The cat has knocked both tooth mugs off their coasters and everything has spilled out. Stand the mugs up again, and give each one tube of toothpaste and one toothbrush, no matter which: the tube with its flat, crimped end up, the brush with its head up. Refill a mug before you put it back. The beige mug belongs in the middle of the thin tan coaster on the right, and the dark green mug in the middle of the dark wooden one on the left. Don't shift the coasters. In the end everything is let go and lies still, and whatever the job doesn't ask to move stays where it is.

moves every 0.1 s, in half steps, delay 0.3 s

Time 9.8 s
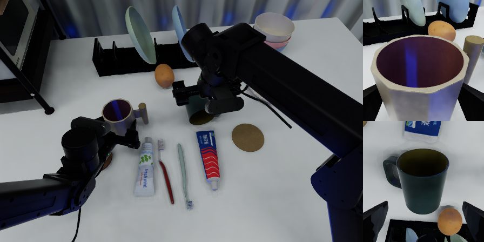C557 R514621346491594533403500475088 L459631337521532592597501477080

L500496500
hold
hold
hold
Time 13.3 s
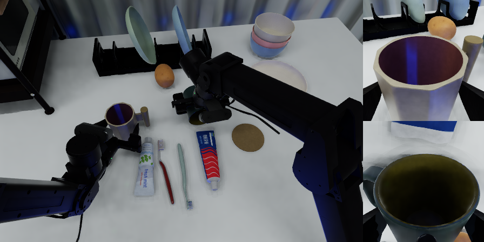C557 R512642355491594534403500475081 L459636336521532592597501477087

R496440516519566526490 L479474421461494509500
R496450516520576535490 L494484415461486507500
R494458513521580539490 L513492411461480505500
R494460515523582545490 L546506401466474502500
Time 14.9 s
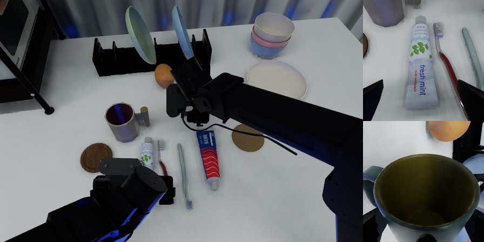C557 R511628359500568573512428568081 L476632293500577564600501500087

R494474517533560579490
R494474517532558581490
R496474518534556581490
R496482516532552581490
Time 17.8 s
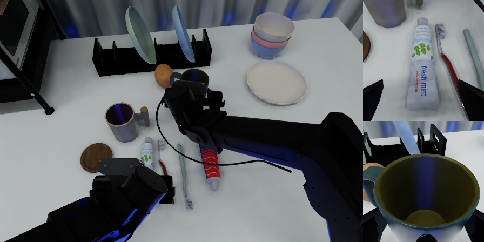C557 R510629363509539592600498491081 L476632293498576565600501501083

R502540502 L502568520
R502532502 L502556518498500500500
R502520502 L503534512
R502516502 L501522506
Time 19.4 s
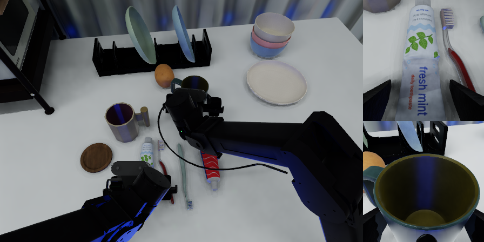C557 R510636364509539592600499491081 L476648299498576565600501503068

R500500500498500500514 L500500500500500500460
R500500500498500500508 L500500500500500500460
R502500500500500498506 L500500500500500500460
R504506497 L500500500500500500460
R502506496 L500500500500500500460
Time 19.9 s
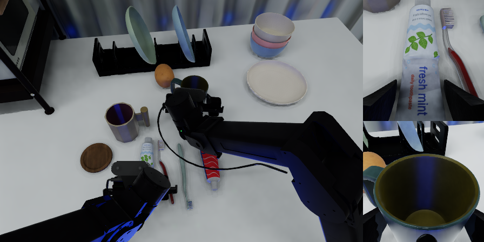C557 R510636364509539592600499491083 L476648299498576565600501503051

R502504498 L500500500500500500460
R503504488492500497500 L497494496498500502490
R505506478484500496500 L493486493498500504490
R501492458476500499500 L493462491
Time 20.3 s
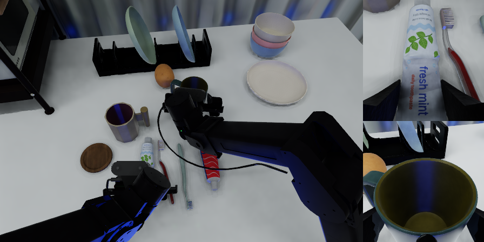C557 R510636364509539592600500491086 L476648299498576565600501503046

R497480445469500502500 L495440495498500502490
R494468431463500506500 L494412499498498496490
R492466420457498507500 L490402497495496495490
R501476405445494505500 L480392498491490489490
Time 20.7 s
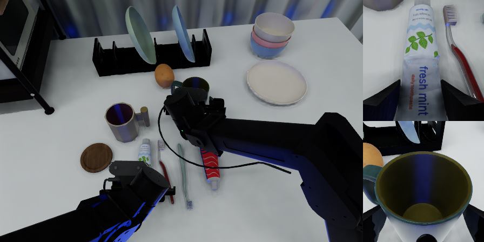C557 R511634358511550586599496490086 L475643297497578563600503502046

R511488397437492504500 L472386499488486482490
R530504389429490503500 L468380502483478474490
R542514384423490505500 L469376506478474467490
R549520397427490503500 L468382514471464456490
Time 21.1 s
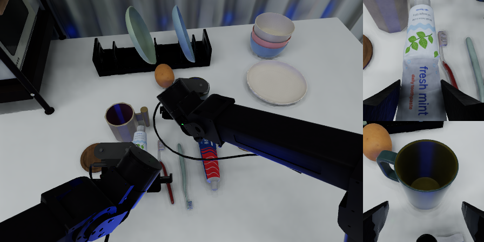C557 R510627343505574567600498495086 L473623298500581559600495506046

R545518411435492502500 L469390520468458450490
R530514435455492503500 L474410529462452445490
R517508456469494502500 L480424532459448441490
R507502477486496500500 L483444536455446438490
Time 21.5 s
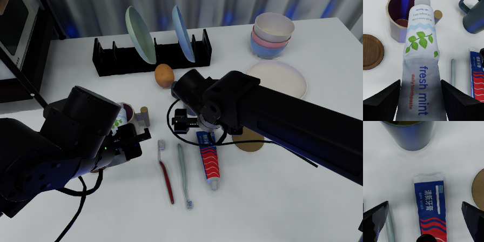C557 R517630326501594534600499500086 L468602302509587549594476526046

R503500488494498499500 L489458539455444438490
R501498494 L495474544455446438490
R498498496 L496482546455446438490
R498500496 L500490548453446438490
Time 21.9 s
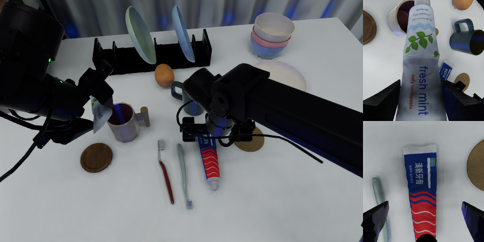C557 R521631319500598518600500502086 L463587313531590532560456567046

R498500496 L500494550453446438490
R498500496 L504502551451450436490
L504506553451452436490
L504512549457458442490
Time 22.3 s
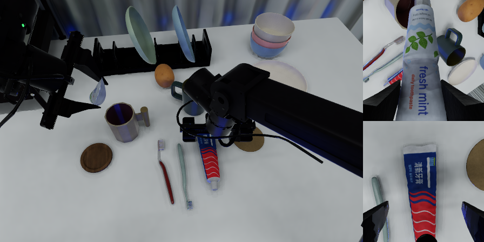C557 R521631319500598518600500502086 L461586322551583524521461590046

L503514545460462447490
L504508531471474460490
L506504519479482471490
L507496507490492483490
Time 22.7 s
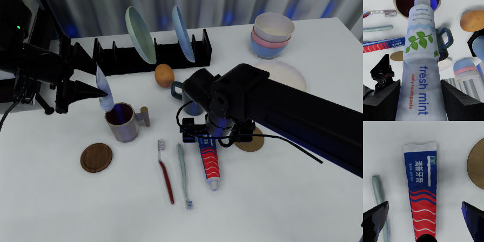C557 R521631319500598517600500502086 L460590334572566522479491597046

L508492499495498489490
L506488497499500492490
L507490495499502494490
L507488495
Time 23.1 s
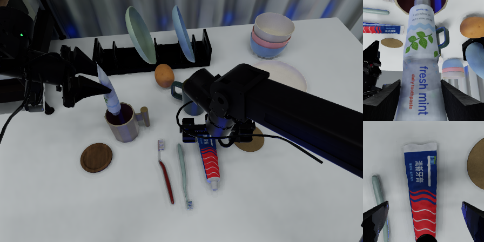C557 R521631319500598517600500503086 L460593337577560523471502596046

L507486495
L504492497
L502496498
hold
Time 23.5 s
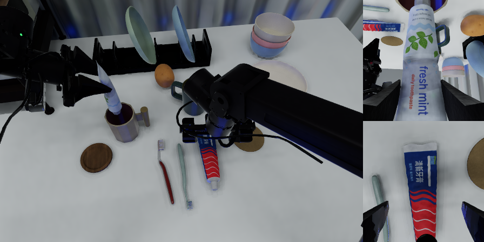C557 R521631319500598517600500503086 L460592336578559522471502596046

hold
hold
hold
hold
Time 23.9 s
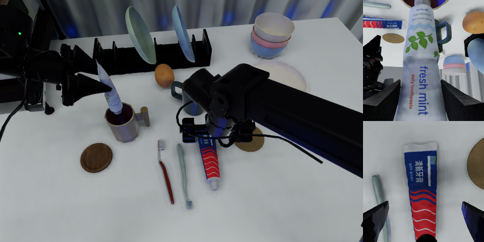C557 R521631319500598517600500503086 L460591336578558522471503596046

hold
R496506498500498502482 L502510504502498502490
R493514493502496502482 L501520508
R491538491502496502489 L503542510503498504490
R491554491502496500500 L507558509503498508490
R494564497 L511570509501498510490
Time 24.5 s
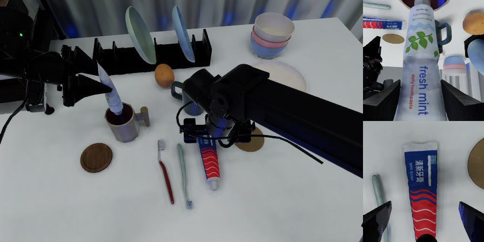C557 R521632318499599517600500503075 L460593336579558522471503596046

R498564504500498500500 L511570509501498510490
R499556508 L507564509501498508490
R499544506 L505560509501498508490
R501528506 L505548509501498506490
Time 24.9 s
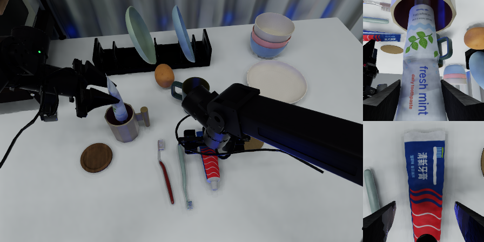C557 R520643316499599517600500506069 L463606337577561521471504596046

R502518504 L505544507499498506490
R502510502 L502530504
R502508502 L500520504
R502506502 L500512504
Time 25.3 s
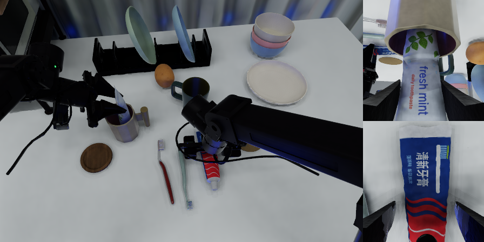C557 R519648317499599517600500506069 L464614337575562521471503596046

R502506502 L500508504
R502506502 L498506502
R502506502 L498506502
R502504500 L498506502
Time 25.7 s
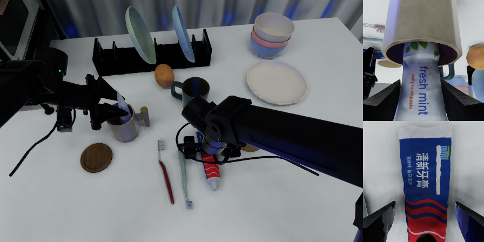C557 R519649317499598517600500506069 L464617338575563521471503596046

L498506502
L500506502
L500502500
hold
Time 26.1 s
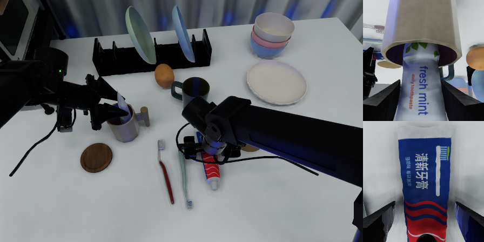C557 R520649317499599517600500506069 L464617338575563521471503596046

hold
hold
hold
R500498514
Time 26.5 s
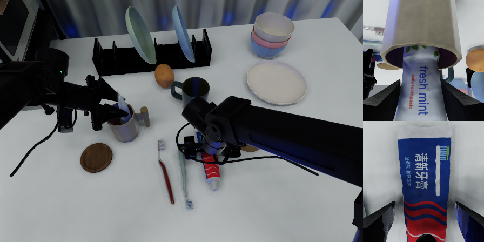C557 R520649317499599517600500506069 L464618338574564521470503595046

R501498528
R501498522
R501500506
hold
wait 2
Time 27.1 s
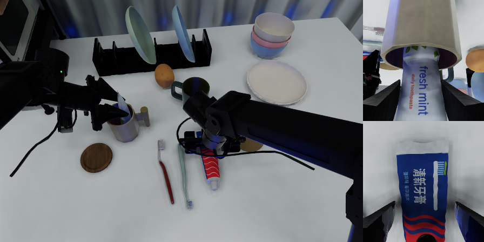C557 R520649321499598517600500505069 L464618338574564521470503595046

hold
R498500500498498498460 L500500500500500502524
R498500500498498498460 L500500500500500502525
R500500498500500500460 L500500500500502500521
R500500498500500500460
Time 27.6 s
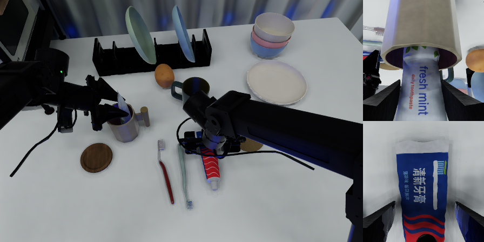C557 R520649321499599517600500506063 L464618338574564521470503595047

R500500498500500500460
R500500500500500500460 L500506498
L500504500
R504492497498500498490 L493498495498500500500
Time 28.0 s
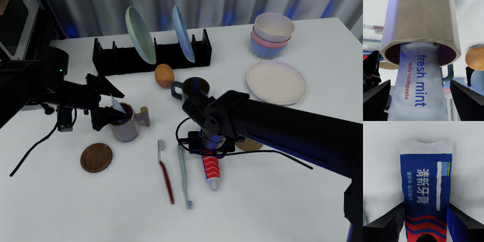C557 R519649321499599517600500506046 L464617338574564521470503595070

R505484493 L487490488496502500500
R500458498 L470470482
R493436505502500504490 L456454479
R486410518512496518490 L443440475500502502500
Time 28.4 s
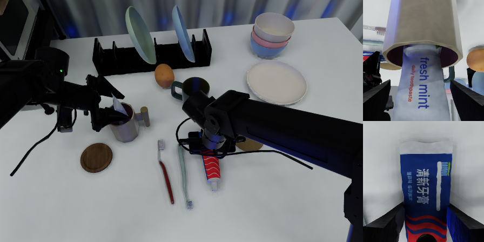C557 R520649320500599516600499506046 L464617337574564520471504596070

R483400522517494526490 L437430474
R481384536531490542490 L447440457505510509500
R479374544542486555490 L457454442508518515500
R477366554553480565490 L484478415511534526500
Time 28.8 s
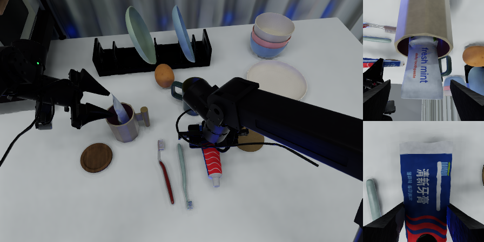C557 R519638321495598518600504508046 L455609335574565519471504596070

R475362559562476566490 L502492398516546534500
R474362561571472561490 L526514388519560541500
R474360561578472558490 L542526388521568545500
R478368562582472552490 L556540406523576545500
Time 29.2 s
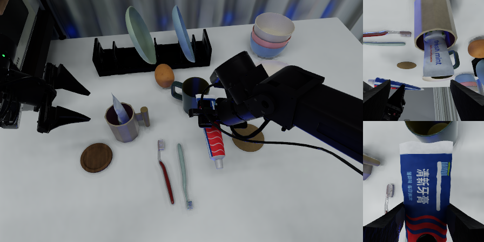C557 R517616328462584539592532520046 L448601323569571514485496599070

R481372560585472547490 L560546425523580543500
R481388558588474537490 L568556454523582541500
R481398556591476533490 L576560475523584539500
R483432560586480525490 L584568502522582537500
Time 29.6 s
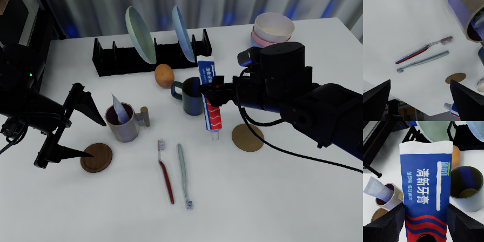C557 R513595340430539560571545554046 L460607302549587494538486592070

R484452565582484520490 L586574521520580535500
R486482565571488515490 L577568534519568528500
R489496561561490511490 L568558537515558524500
R493498541543494507490 L544538532512538518500
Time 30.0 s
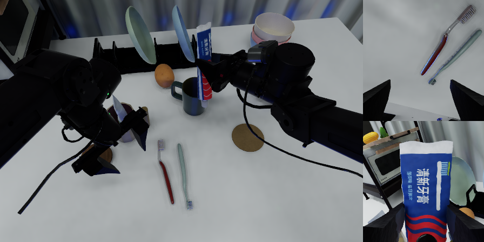C557 R509587353419499559557524578046 L478619299523596485582490557070

R497496526530496506490 L523526523508524513500
R499482508520498504490 L505510511503510508500
R502480500512500503490 L495504507503504504500
R502480498510500501490 L492502501
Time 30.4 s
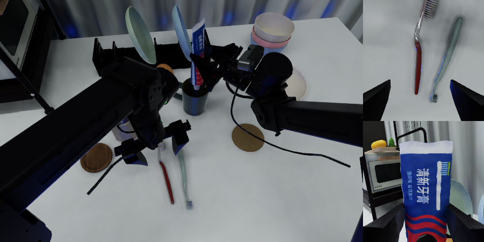C557 R507591363417482553553506585046 L490628304509599487595495531070

R502482498508500501490 L494500503
R502482498508500501490 L493498505
R502484498508500503490 L493496505
R502484498506500503490 L496496503
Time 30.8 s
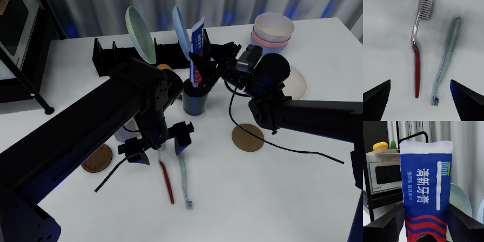C557 R507591363417480552553504585046 L489629304508599486595496530070

R502490498
hold
hold
hold
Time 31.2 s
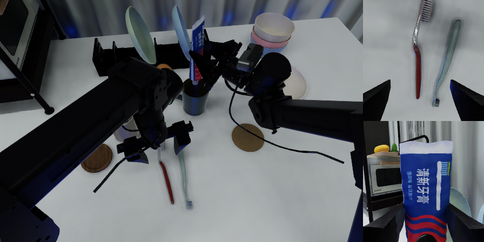C557 R507589363417478552553503585046 L489628305507599488596496529070

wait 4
R498510500502500498490 L502510502500500500464
R498518502 L504520502498500502464
R494542503501500494490 L504544500496502502477
R489566507499500490490 L504564497494502503495
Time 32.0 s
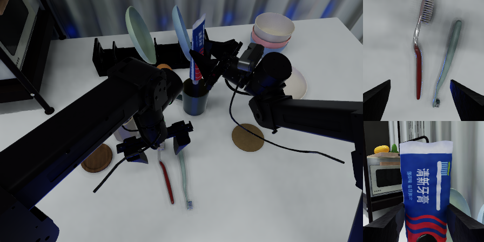C557 R507588363417478552553502585046 L489629305507599488596497529063

R485580508499500488490 L505572495494502503500
R483582506501500488490 L507566495496500503500
R483574504501500490490 L507554495
R484566502499500492490 L504544497
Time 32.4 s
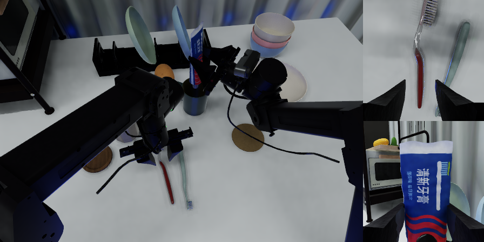C557 R507596364417480552553500585046 L489636304506599486596499529034

R488552503499500494490 L502528498
R491542505499502494490 L502520498498500502500
R493528505 L502512496
R495520505 L500510496
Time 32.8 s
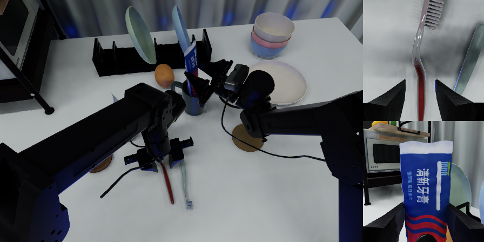C557 R504609364416486552553498585046 L489645303505599485596500528034

R498512504 L502506498
R498508502 L502506498
R498504502 L500506498
R498504502 L502506498
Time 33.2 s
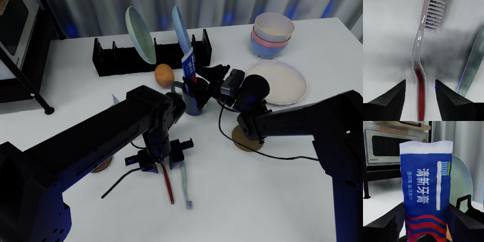C557 R503613365415488552553497585046 L489646303504599484596500528034

R498506502 L502504498
R498506502
R498504502
hold
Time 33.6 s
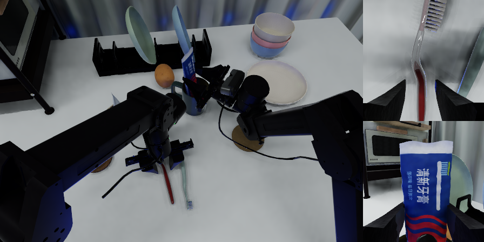C557 R503614365415487552553497585046 L489647303504599484596501528034

hold
hold
hold
hold
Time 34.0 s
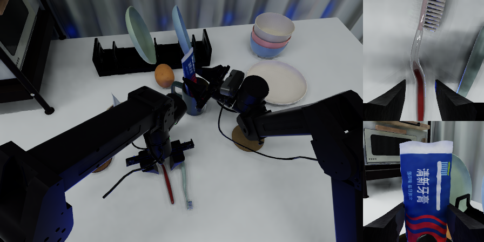C557 R503614365416488552553496585046 L489647303504599484596501528034

R500500500498500500529 L500500500500500500466
R500500500500500500529 L500500500500500500466
R500502500498500500525 L500500500500500500480
R500504498498498500506 L500500500500500500489
R500506498 L500500500500500500489
R498504498 L500500500500500500489
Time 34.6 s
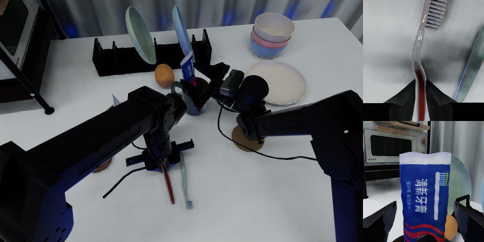C557 R503614365416487553553496584070 L489647303504599484596501528012

R498504498
R509512491493498491500 L500490500
R518520484490498485500 L500482500500502498490
R544518471485500476500 L498456502509504491490
